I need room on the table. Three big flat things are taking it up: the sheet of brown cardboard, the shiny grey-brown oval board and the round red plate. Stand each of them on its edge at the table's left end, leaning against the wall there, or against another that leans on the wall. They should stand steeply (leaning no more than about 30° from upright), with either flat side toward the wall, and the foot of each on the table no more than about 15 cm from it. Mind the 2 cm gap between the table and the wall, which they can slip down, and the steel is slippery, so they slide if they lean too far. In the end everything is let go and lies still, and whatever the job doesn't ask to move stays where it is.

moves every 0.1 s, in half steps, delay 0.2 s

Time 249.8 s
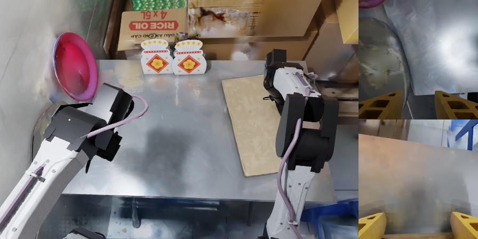C564 R585705361556583504513496401061 L440660316468587538581546463029

R411510483500488518500 L532506475523516514500
R407510481500488518500 L532506477525516512500
R404510478499490516500 L540508474527520513500
R412510478499490516500 L532504477524518510500
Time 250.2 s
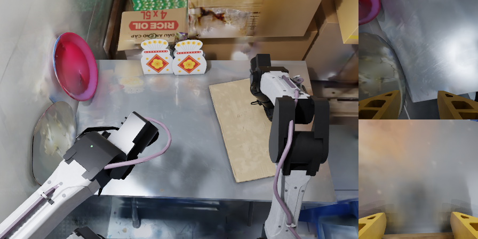C564 R575705358556582506517496402061 L448664311470582549571554455034

R408510477501490516500 L534506477526518509500
R406510469500492518500 L540508474528522509500
R415510472500494518500 L532506477526518507500
R408510469500494518500 L532506477528518507505
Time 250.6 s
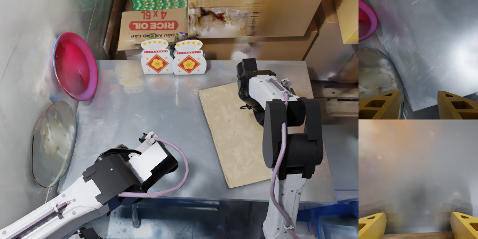C564 R566705356556582509520496402061 L456668306474576560560561448034

R403510462498494519500 L542508474530522506505
R414510466498496519500 L531504480525516503500
R412512464498498519500 L532508477527516505500
R408512457498498519500 L539514472529522504500
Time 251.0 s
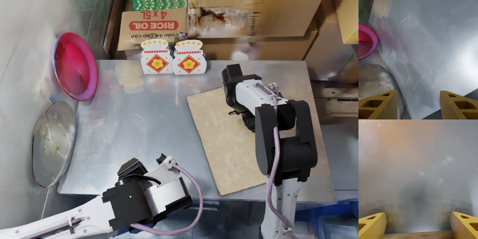C564 R556705352556582511523497403061 L464672299481569570547568445038

R419512461498498519500 L533510479525518503500
R412512458496500519500 L530510478527520503500
R409514452496502519500 L539512470529526503500
R421514460496502519500 L530510478525520503500
